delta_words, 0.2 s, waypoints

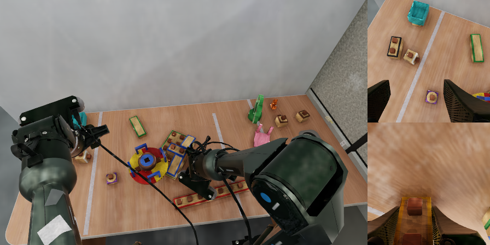R 99 640 309, 28 86 43, -83 -1 56, 33. L -264 457 270, -26 85 45, 87 0 49, 62. Camera 657, 0 80 60, 100 0 0

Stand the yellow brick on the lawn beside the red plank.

R right 0 open 16 L right 0 close 2
